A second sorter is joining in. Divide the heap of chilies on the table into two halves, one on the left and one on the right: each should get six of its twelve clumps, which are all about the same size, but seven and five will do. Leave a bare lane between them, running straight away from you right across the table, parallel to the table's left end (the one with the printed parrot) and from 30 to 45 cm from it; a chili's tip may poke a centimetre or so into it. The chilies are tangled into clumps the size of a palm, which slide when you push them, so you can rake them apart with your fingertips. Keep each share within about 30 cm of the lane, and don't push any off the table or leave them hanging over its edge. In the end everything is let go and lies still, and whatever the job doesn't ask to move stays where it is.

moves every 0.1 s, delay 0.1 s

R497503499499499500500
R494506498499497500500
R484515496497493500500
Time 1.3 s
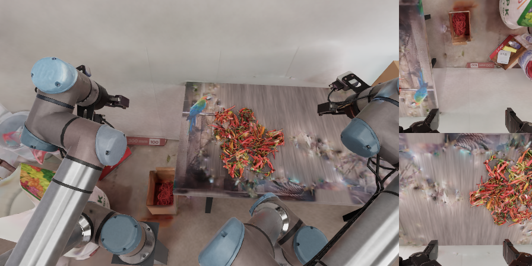C557 R611651369503587549400500506088 L427653377501588547400499505088

R475524494496489500500
R461537491494483500500
R450547488492478499500
R440558486490473498493
R432565483489470498493
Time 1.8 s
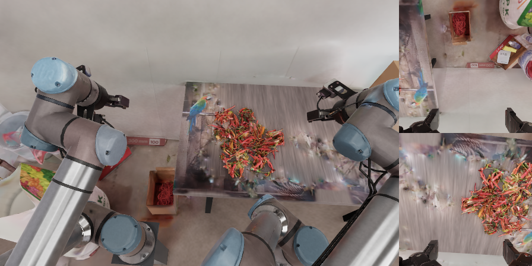C557 R601660367496590544400500491088 L427653377501588547400499505088

R428569482489467497490
R425572481489466496490
R424573481489465495490
R423574480489465494493
R423574480489465493492
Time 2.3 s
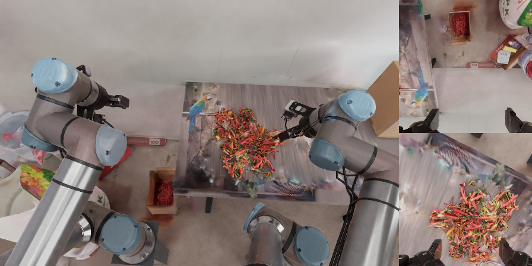C557 R579681363486594530410500457078 L427653377501588547400499505088

R423575480489465492494
R424575480490465492492
R424575480490465491494
R424575480491465490492
R424575480492465490494
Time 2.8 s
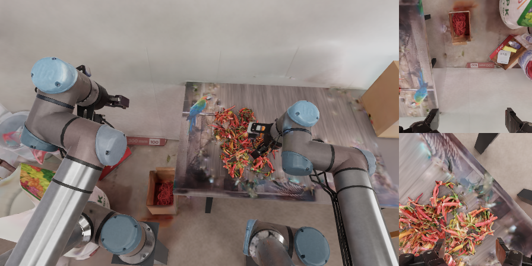C557 R556704358486598514431500428070 L427653377501588547400499505088

R424575479493465489492
R424575479494465489494
R427571480495467489493
R431567481496469489495
R443564484497474491494
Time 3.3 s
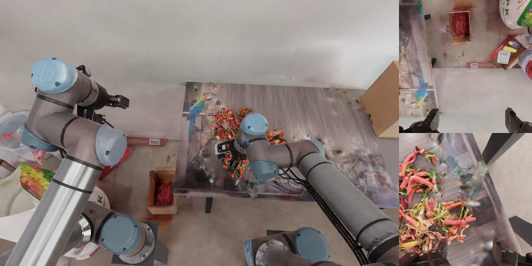C557 R533725353494600503460500408062 L427653377501588547400499505088

R453561488498479493500
R467560492499485495500
R479559495499490497500
R489551496499494498500
R495541497500497499500
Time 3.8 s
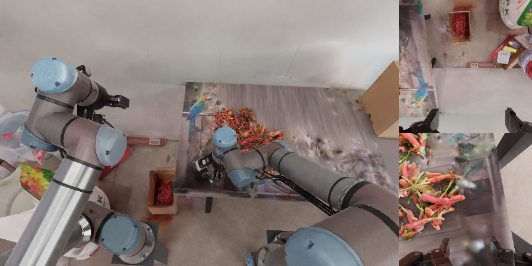C557 R521743351499600500477500403058 L427653377501588547400499505088

R498528498
R499517499
R499509499
R500505499
R500503499
